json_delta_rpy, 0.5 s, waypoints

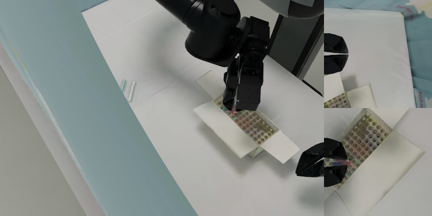R 230 82 74, 2 2 -100, 64 -77 0, 11. L 284 311 149, 61 -22 -76, -34 -94 0, 0. Camera 703 335 894, -34 -39 -85, -75 66 0

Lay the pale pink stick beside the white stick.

{"right": {"position": {"x": 1.0, "y": -0.6, "z": -0.1}, "rotation": {"roll": -0.1, "pitch": 0.1, "yaw": 0.6}, "grip": 0.00}, "left": {"rotation": {"roll": -0.1, "pitch": 0.0, "yaw": 0.0}}}
